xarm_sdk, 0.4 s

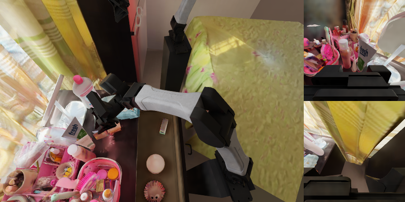R 335 -382 229, 73 1 -69, 1 -100 0, 74. L 483 127 108, 83 39 -40, 43 -90 2, 23. Camera 323 366 714, -10 -46 -88, -98 21 0
right.set_servo_cartesian([335.2, -381.5, 228.6, 179.9, -46.7, 0.9])
right.set_gripper_position(850)
left.set_servo_cartesian([482.7, 127.4, 107.6, 177.7, -66.6, 27.8])
left.set_gripper_position(268)

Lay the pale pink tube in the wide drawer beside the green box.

right.set_servo_cartesian([335.1, -381.6, 228.4, 179.9, -46.7, 0.9])
left.set_servo_cartesian([497.9, 129.6, 108.1, 176.3, -67.4, 28.2])
left.set_gripper_position(267)
